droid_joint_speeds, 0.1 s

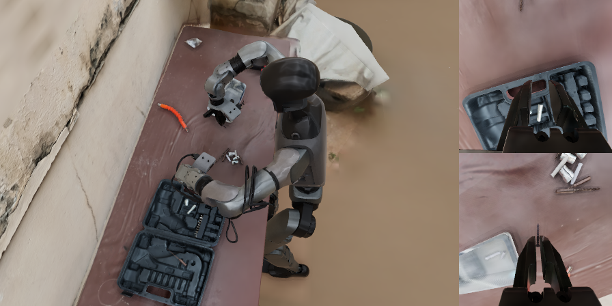R joints -88 -64 90 11 3 -30 67, 254 -156 69, -16 9 -98, 54 84 -1, 4. L joints -91 65 -96 4 -31 6 -61, 263 111 64, -15 -35 -92, -93 38 1, 22. Camera 73 674 1119, 10 -55 -83, -98 -19 1

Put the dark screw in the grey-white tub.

[0.23, -0.43, -0.16, 0.23, 0.07, -0.12, -0.04, 1.00, -0.04, -0.11, 0.01, -0.36, -0.16, 0.46, 0.30, 0.72]
